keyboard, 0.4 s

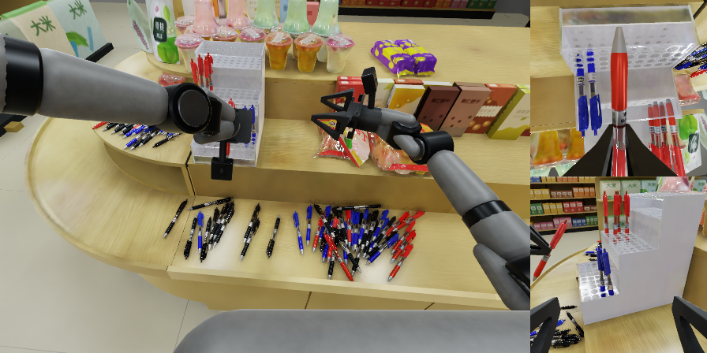R 136 339 558, -92 0 38, 38 1 92, 89. L -83 353 496, -7 64 76, -99 -11 0, 9. Base. Camera 663, 0 72 70, 100 0 0

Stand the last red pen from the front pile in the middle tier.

L> a23 r65 w43 i14 q4 l1 x9
